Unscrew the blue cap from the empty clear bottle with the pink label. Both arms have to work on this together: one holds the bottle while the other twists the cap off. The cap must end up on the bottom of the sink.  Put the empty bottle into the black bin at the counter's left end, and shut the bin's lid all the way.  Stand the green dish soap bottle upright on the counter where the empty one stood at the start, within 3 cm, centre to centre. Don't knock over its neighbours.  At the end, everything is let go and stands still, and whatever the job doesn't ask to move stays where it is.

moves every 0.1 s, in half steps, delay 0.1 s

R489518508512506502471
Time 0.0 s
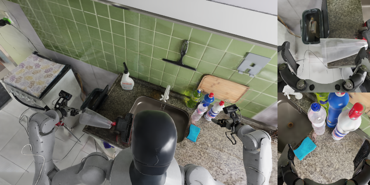C557 R630727357476556579595498531122e635727236 L408727373538561570589496455121e386740269

R478538513525514506471
R469554509525516508480
R469556507525514508495
R467554509527514508500
R467554511527516508500
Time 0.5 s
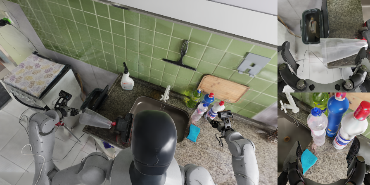C557 R625737362485533593598496517093e629731227 L408727373538561570589496455121e386740269

R467550509524514509500
R471544506519510507500
R477536505517508506500
R484522504509504505500
R488518504507502503500
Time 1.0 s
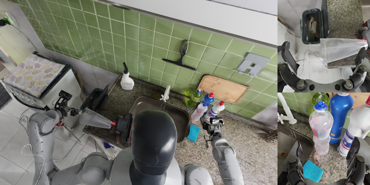C557 R619746364493516598600499507093e624734223 L408727373538561570589496455121e386740269

R491514505508504503500
R486518504507504503500
R486512504507502503500
R490510503507502503500
R492510503506502501500
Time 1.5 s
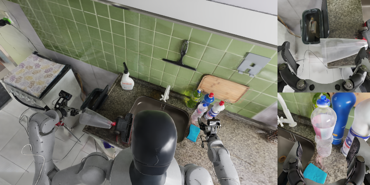C557 R617748365496509600600500504093e625734223 L408727373538561570589496455121e386740269

R492510503504502501500
R494510503504504501500
R494508503
R494504501
R496500501
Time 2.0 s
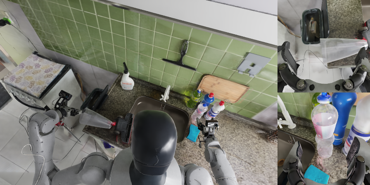C557 R616751365498506600600501502093e626735226 L408727373538561570589496455121e386740269

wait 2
R498506525
R499514547
R498518557
R497518559 Le496486488
R498514553 Le496484486
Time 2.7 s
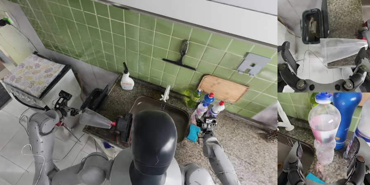C557 R617754375499506600600501501093e633735235 L408727373538560570589496455121e386740268

R497510547
R498506543
R498504543
R498502527502500500460
R499500510502500500460
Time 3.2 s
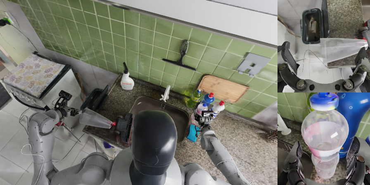C557 R616755385498505600600501502082e639733247 L408728373538561570589496455121e386739267

R500502502500500500460
R502502500498500500460
R502502500498500500460
R502502500500500500460
R494472499500498498490
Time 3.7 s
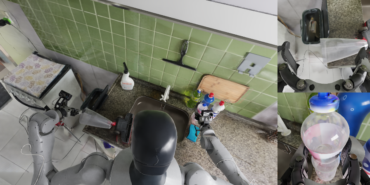C557 R616755385498505600600501502067e639733248 L408727373538561570589496455121e386738267

R485444496499498496490
R479420495503496495490
R487448496
R475476494508492485490
R458496490508486471490
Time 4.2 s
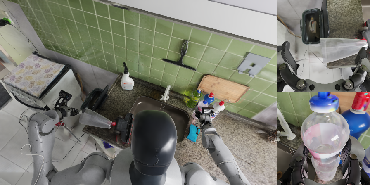C557 R612744384495504600600494505067e639733246 L408727373538561570589496455121e386738267

R445506486507482467490 Le499492494
R447510485507480467490 Le499492492
R448514487505480467490
R450514487505482467490
R448512487507482467490 L500500500500500500460
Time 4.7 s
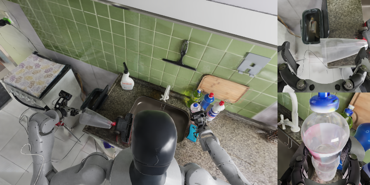C557 R600746381480501598591463519067e639731246 L408727373538561570589496455121e385737266

R447512485507482467490 L500502500500500500460
R447512485507480467490 L500500500500500500460
R447512485507480467490 L500500500500500500462
R454512489508484471490 L500500500500500500474
R458510490506486475490 L500500500500500500487
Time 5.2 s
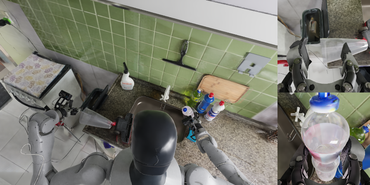C557 R587749378465502594572437528067e640728248 L408728373538561570589496455055e385737266

R466508491503488479490
R481504495501492490490
R485500496503494492490
R483502496504494489490
R483504496503494490490
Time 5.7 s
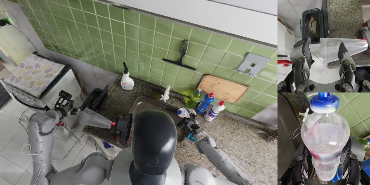C557 R582750376459504591561428531067e641727249 L408727373538561570589496455052e385737266

R486502498501496492490
R488502498501496492490
R487500496503496492490
R487502496501496492490
R488502498501496494490
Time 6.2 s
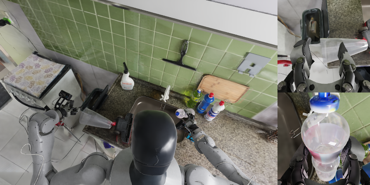C557 R579751375456506590555423532067e641727250 L408727373538561570589496455052e385737266

R492500499
hold
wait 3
L502498502e498496502
L505492509501502504500e495488507
L513484518501504510500e488474516
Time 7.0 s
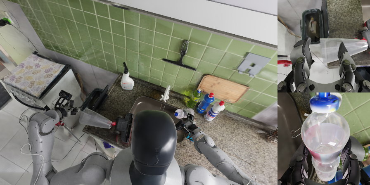C557 R578751375455507589554422533067e641727251 L408727374538561569589497454052e385735268

L520474529502504516500e483460525
L530468538505506519500e481448535
L543464546506510525500e482436543
L558462552506512527500e484426553
L577460557508516529500e489420564
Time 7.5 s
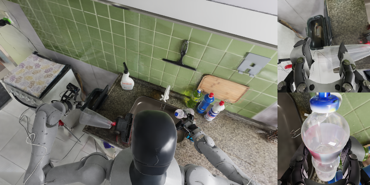C557 R578751375455507589554422533067e641727251 L418718384532564570584515448052e381722277

L594464559511520531500e497416573
L614468560511524531500e506414582
L636474557511528531500e518412592
L655484550513530530500e530416597
L670494540512534529500e543422599
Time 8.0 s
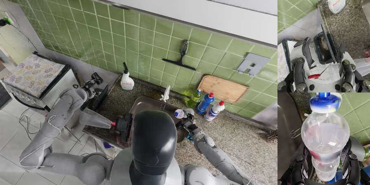C557 R578751375455507589554422533067e641727251 L448710398530564571564542435052e385702297

L687508523512540527500e558430603
L697516509513542522500e569438601
L707528490511544519500e579448600
L708538469511544517500e589458594
L703546452510546513500e594468587
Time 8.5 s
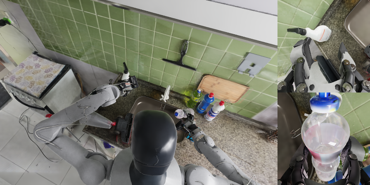C557 R578751375455507589554422533067e641727251 L498714399543563565528559424052e401687321

L694552433508546511500e596480579
L680554419505544507500e597488569
L667550409503542504500e596494559
L646548404503540504500e590500547
L624542405502536502500e580504539
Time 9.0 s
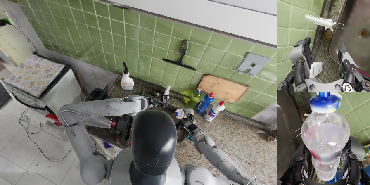C557 R578751375455507589554422533067e641727251 L542727378562563547493564423052e424683338

L600536412500530500500e569508530
L578528426500522498500e558508522
L557520445500516498500e542506514
L532512467500510500500e525504508
L512504488e510502503
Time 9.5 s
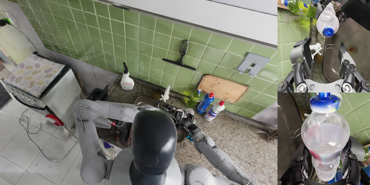C557 R578751375455507589554422533067e641727251 L560733361570563534479563425052e437684343

hold
hold
L499500504
L499500504
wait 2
L512514510
L527528516
L533538515e542484500
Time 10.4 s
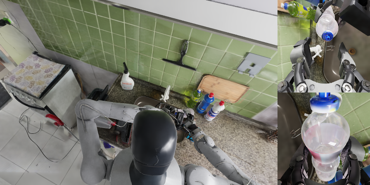C557 R578751375455507589554422533067e641727251 L563735363570562535480564426052e440684344

L530536514e542472494
L516524514
L505512505500500502460
L502502500500500500460e505488495
L500500500500500500460e503488495
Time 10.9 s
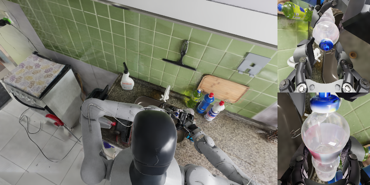C557 R578751375455506589554422532067e641727251 L567740365570563534479563425027e446682344

L500500502500500500474
L500500500500500500474
L500500500500500500474
L500500500467470483490
L500500500432440465490
L500500500419430459490e488542518
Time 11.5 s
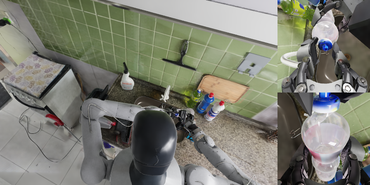C557 R578751375455507589554422532067e641727251 L567740365570562534504545411027e446685345

L500498502419432459490e490540514
L500498502422432461490
L501496504421430459490
L501496504421430459490e498500500
L499496506422428461490
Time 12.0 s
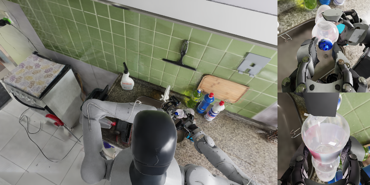C557 R578751375455507589554422533067e641727251 L567740364572562533561468427027e444692348

L497496507417424460490
L497498507411418457490
L475480498439442469490
R496496499 L454464487467466485490
L463470493493490497490e467458481
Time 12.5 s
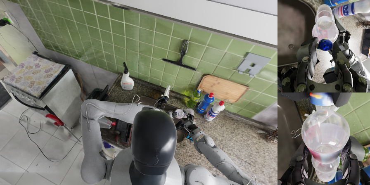C557 R578751375455507589553422533067e641727251 L563737364571561535568428487027e442691347

L489486496e490476489
hold
hold
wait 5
L483522511496498511490
L467544521491494520490
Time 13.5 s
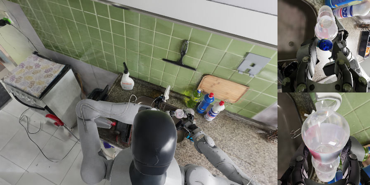C557 R578751375455507589554422533067e641727251 L560737363570563534570430487027e439686344

L458554530491492524490e508466487
L458554530491492524490e514456482
L458552532494492525490
L458554532492492525490
L460556530489492524490e527472488
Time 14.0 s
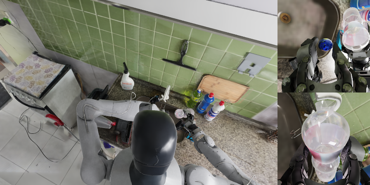C557 R578751375455507589554422533067e641727251 L550751370552579532584446498027e442680342

L458556530489492524490e532466485
L456554533493494523490
L460556532493494521490
L466562527493494519490e538494498
L469566525493494519490e546492497
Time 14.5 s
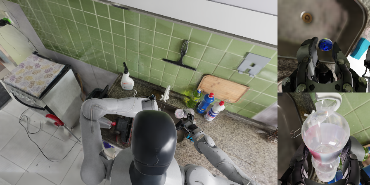C557 R578751375455507589554422533067e641727251 L541765377535590526592462507027e448678342

L472566526495494519490
L475566524496494515490
L481572519496496511490
L484574516495498509490e538522509
L490574516497500507490e540524508
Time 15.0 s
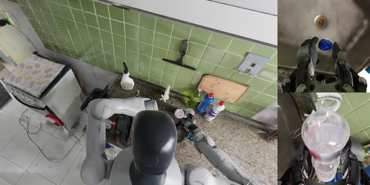C557 R578751375455507589554422533067e641727251 L536782382524594523595472512027e457682344

L490574516499500506490
L496574515
L499576510
L499576510
L499576510
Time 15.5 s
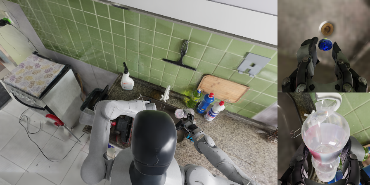C557 R578751375455507589554422533067e641727251 L535800386522595523596475512027e463692347

L499572510
L501564510
L501550506
L501540504
L501534504
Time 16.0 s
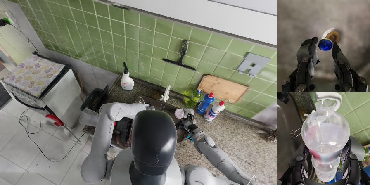C557 R578751375455507589554422533067e641727251 L535814388522595523596475512027e467702349

L501530504
L502522502e520508497
L502518502e519504495
L501514504
L501512504
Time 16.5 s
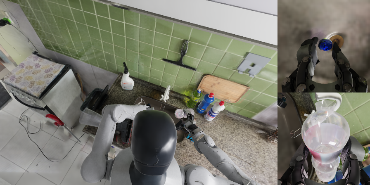C557 R578751375455507589554422533067e641727251 L535819389522595523596475512027e470705348

L502512500
L502512500
L500512502
L500510502
L502506500502500500522
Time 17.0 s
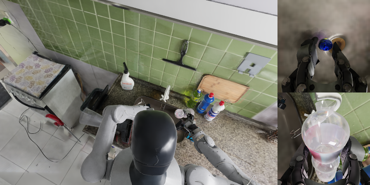C557 R578751375455507589554422533067e641727251 L535821389522595523596475512027e471707348

L502504500502500500522e510496497
L502502498500500500519e510496497
hold
hold
hold
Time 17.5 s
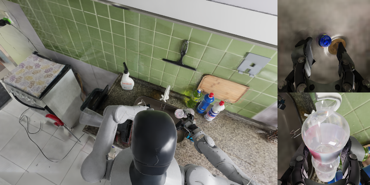C557 R578751375455507589554422533067e641727251 L535822389522595523596475512048e471704348

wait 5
L499452492
L498404484
L504374487
L502376486
L504376483
